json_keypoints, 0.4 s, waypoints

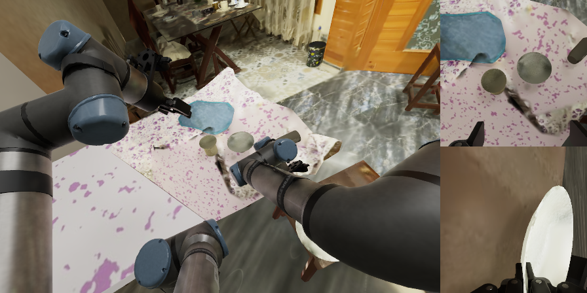R 374 -63 45, -41 -65 -64, -34 -54 77, 6. L 378 366 459, 49 0 -87, 1 -100 0, 87. Camera 70 2 785, 51 41 -75, 41 -89 -20
{"right": {"points": [422.8, 15.2, 121.2, 378.0, -55.9, 34.5, 369.2, -70.1, 54.7]}, "left": {"points": [319.5, 365.8, 563.4, 378.8, 312.2, 459.0, 378.1, 419.7, 458.7]}}

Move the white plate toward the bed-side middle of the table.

{"right": {"points": [423.7, 15.5, 141.9, 378.0, -57.0, 57.4, 371.2, -68.0, 72.8]}}
